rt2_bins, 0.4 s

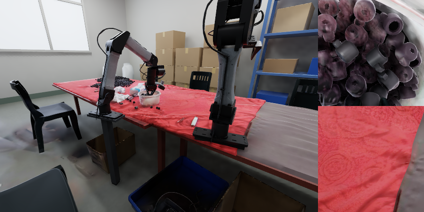R 283 -349 322, 48 -2 -88, 0 -100 3, 98. L 304 170 63, 3 12 -99, -75 -65 -10, 13. Camera -543 -280 331, 86 38 -34, 41 -91 -1

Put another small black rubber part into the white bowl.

0 128 128 128 128 128 128 0 128 128 127 128 128 128 182
